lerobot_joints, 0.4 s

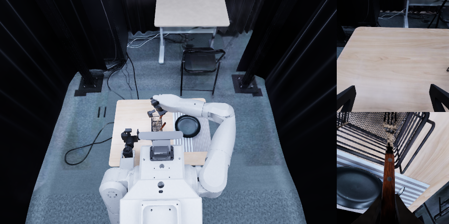R joints -79 -24 96 92 16 -44 87, 563 10 180, 8 -17 -98, 90 44 -1, 16. L joints -31 2 4 -126 4 27 0, 448 252 120, 93 2 -37, 2 -100 0, 89. Camera -145 -33 1453, 49 0 -87, -2 -100 -1
{"right_j1.pos": -79.4, "right_j2.pos": -24.3, "right_j3.pos": 96.3, "right_j4.pos": 92.0, "right_j5.pos": 16.4, "right_j6.pos": -44.0, "right_j7.pos": 86.7, "right_grip.pos": 18, "left_j1.pos": -30.5, "left_j2.pos": 2.4, "left_j3.pos": 3.6, "left_j4.pos": -125.9, "left_j5.pos": 3.7, "left_j6.pos": 27.3, "left_j7.pos": 0.3, "left_grip.pos": 99}

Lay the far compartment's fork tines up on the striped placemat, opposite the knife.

{"right_j1.pos": -81.8, "right_j2.pos": -32.0, "right_j3.pos": 88.3, "right_j4.pos": 94.2, "right_j5.pos": 8.7, "right_j6.pos": -36.2, "right_j7.pos": 88.9, "right_grip.pos": 0, "left_j1.pos": -30.5, "left_j2.pos": 2.4, "left_j3.pos": 3.6, "left_j4.pos": -125.9, "left_j5.pos": 3.7, "left_j6.pos": 27.3, "left_j7.pos": 0.3, "left_grip.pos": 99}
